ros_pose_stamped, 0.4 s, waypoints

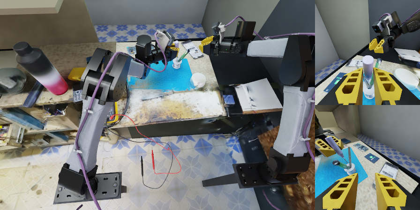R 587 -183 119, 51 81 -29, 84 -54 -1, 31. L 551 -43 127, 44 -90 -1, -90 -43 -6, 17. Camera -28 101 584, 51 -6 -86, -7 -100 3
right_pose: {position: {x: 0.5865, y: -0.1829, z: 0.1189}, orientation: {x: -0.706, y: -0.384, z: -0.520, w: 0.290}}
right_gripper: {position: 0.0312}
left_pose: {position: {x: 0.5507, y: -0.0432, z: 0.1275}, orientation: {x: 0.591, y: -0.396, z: 0.607, w: 0.355}}
left_gripper: {position: 0.0166}

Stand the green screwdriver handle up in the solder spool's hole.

right_pose: {position: {x: 0.5861, y: -0.1827, z: 0.1188}, orientation: {x: -0.705, y: -0.382, z: -0.520, w: 0.294}}
right_gripper: {position: 0.0319}
left_pose: {position: {x: 0.5486, y: -0.0433, z: 0.1194}, orientation: {x: 0.592, y: -0.402, z: 0.607, w: 0.346}}
left_gripper: {position: 0.0114}
